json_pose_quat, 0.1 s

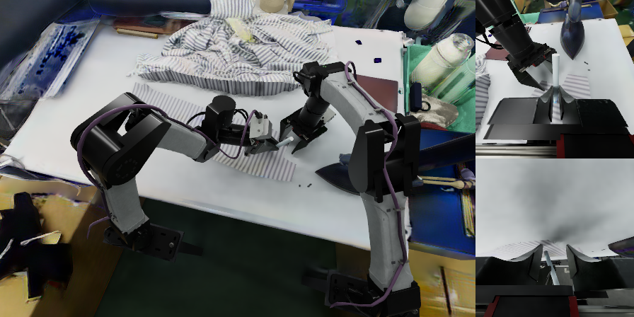R 368 -39 11, -20 17 -96, -60 -80 -1, 52. L 330 1 57, 18 -95 -24, -98 -15 -12, 11. Camera 2 -3 704, 37 14 -92, 24 -97 -5
{"right": {"position": [0.368, -0.039, 0.011], "rotation": [0.047, -0.941, 0.310, 0.124], "gripper": 0.052}, "left": {"position": [0.330, 0.001, 0.057], "rotation": [0.363, 0.573, -0.540, 0.499], "gripper": 0.011}}

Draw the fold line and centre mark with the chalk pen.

{"right": {"position": [0.363, -0.053, -0.015], "rotation": [0.007, -0.940, 0.316, 0.129]}, "left": {"position": [0.323, 0.047, 0.040], "rotation": [0.329, 0.604, -0.542, 0.482], "gripper": 0.000}}
